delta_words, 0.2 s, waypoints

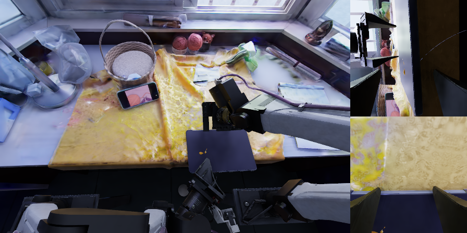R 170 524 224, -3 90 44, 100 1 5, 83. L 117 533 67, 65 20 74, -6 97 -22, 83. Camera 549, 2 89 45, 100 -2 0

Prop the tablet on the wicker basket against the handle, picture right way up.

R right 5 up 8 near 9 cw 1 close 1 L up 2 tipaway 0 close 1
